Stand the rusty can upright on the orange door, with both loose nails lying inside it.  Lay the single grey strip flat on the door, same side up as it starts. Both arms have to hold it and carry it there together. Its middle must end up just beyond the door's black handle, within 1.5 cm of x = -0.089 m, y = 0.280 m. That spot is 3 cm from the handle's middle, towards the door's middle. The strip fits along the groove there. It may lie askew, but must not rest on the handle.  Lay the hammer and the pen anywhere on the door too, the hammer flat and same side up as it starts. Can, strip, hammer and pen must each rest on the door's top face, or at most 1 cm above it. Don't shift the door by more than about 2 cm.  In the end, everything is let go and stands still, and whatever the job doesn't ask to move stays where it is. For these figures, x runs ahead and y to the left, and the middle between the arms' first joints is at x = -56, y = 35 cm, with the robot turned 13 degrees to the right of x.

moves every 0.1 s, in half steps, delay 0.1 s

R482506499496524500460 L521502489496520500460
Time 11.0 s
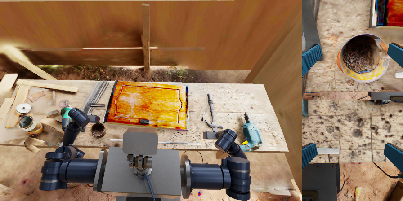C557 R597780352501595531600501493091e627759298 L386782385500597526600502493092e362760328

R464512498490548501460 L541508480492540502460
R456512499488552503467e449500559 L554510471492550502467
R452512497488554505488e477482555 L562510466490558503488e469474520
R456512499490552505500 L564510466490560507500e466466530
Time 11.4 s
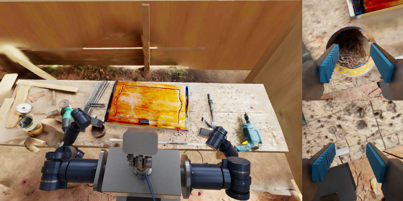C557 R590782351509597523591502458040e619760307 L396784380507598520593501462042e362759330

R456512501490552505500 L562510466490562509500
R454514499488554507500e484478543 L564510466490560507500
R456512499490554507500e480484535 L564510466492560508500e504470540
R456514497492552508500 L562512468495560510500e507464546
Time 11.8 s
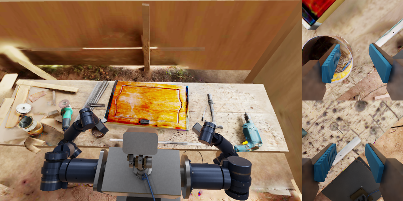C557 R580786351512599509560500420039e613757316 L413786371509599508560501420040e362753338

R456516499492554508500 L562512468495560510500
R454518497493554510500 L562514466495560510500
R456520497495554512500e482504501 L562518468497560510500
R458524496495556512500e496502498 L560526468499556510500
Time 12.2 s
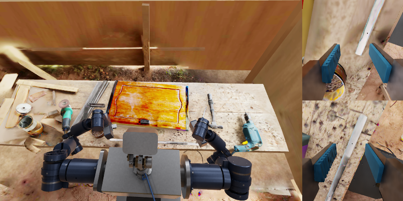C557 R571789351506600502520500402039e606759317 L427789364504600502516501401040e370749345

R464526498497554510500 L556532471501552510500
R468530498498532506500 L543532479500528506500e555524489
R472532498498510504500 L531532484e549538473
R484518497e518492503 L515520489
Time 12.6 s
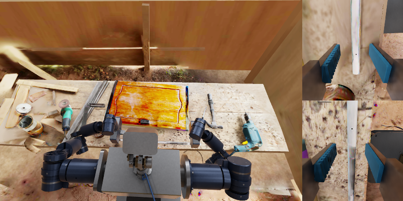C557 R565795351501600499494499400039e605760316 L439795359502600501493501400040e379751346

R496504498e521488509 L500506498
L494504500
L494504500
L494504502
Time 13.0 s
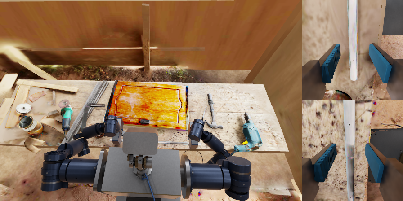C557 R564796350501600499493499400039e606760315 L440795359502600501493501400040e382753344

L494504502
L494504500
L496502500
L496502502
L494504502
L494504500
L496504500
L496504500
L494502502
L494502502
L494504500
L496504500
L496504502
L494504502
L494502500
L494502500
L496504502
L496504502
L494504500
L494504500
R498514502 L496518502
R498530504 L496534502500498504500
R500536504 L494544502e510528469
R500540500e525496491 L494546502e514536461
R500530500e526492497 L498536498
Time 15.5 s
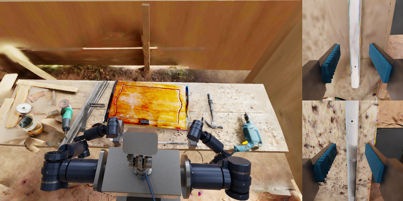C557 R563803352500600499494499400039e608760313 L439803359501600501493501400040e382757340

R502520500 L496526498
R502512500 L494516500e509512485
L494506500e511510487
L496504500
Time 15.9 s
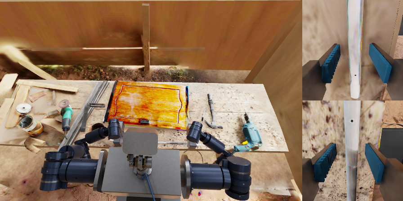C557 R563806352500600499493499400039e611760313 L440806359501600501493501400040e383760336

L496504500
L494504500
L494504500
L496502500
L494502502
L494504502
L494504500
L494504500
L496504500
L496502500
L494502500
L494504500
L494504502
L496504502
L496504500
L494502500
L494502500
L496504500
L496504500
L494504500
L494504502
L494502502
R500500500500500500460 L494502500500500504460
R500500500500500500460 L496504500500500504460
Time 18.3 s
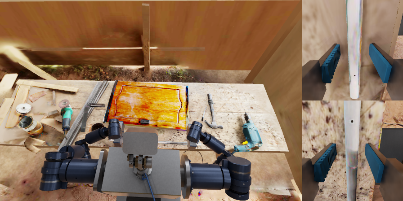C557 R563806352500600499493499400030e611760313 L440806359501600501493501400031e383761335

R500500500500500500479 L496504500500500502478
R500500500500500500483 L494504500500500502483
R500500500500500500483 L494504500500500502483
R498500500500498500483 L496502500500500502483
R500488500 L494492500
R500476500 L494480502
